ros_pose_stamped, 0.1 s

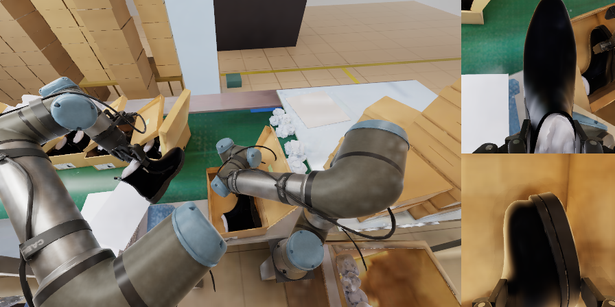R 296 -109 75, -30 -29 -91, 3 -96 29, 80. L 309 289 382, -12 -32 -94, -30 -89 34, 45. Camera -93 -16 912, 62 -4 -79, -9 -100 -2
right_pose: {position: {x: 0.2955, y: -0.1093, z: 0.0745}, orientation: {x: 0.977, y: -0.008, z: -0.151, w: 0.149}}
right_gripper: {position: 0.0803}
left_pose: {position: {x: 0.3086, y: 0.2895, z: 0.3820}, orientation: {x: 0.971, y: -0.162, z: -0.031, w: 0.171}}
left_gripper: {position: 0.0452}

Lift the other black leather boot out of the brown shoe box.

right_pose: {position: {x: 0.2955, y: -0.1091, z: 0.0747}, orientation: {x: 0.977, y: -0.004, z: -0.150, w: 0.149}}
right_gripper: {position: 0.0802}
left_gripper: {position: 0.0044}
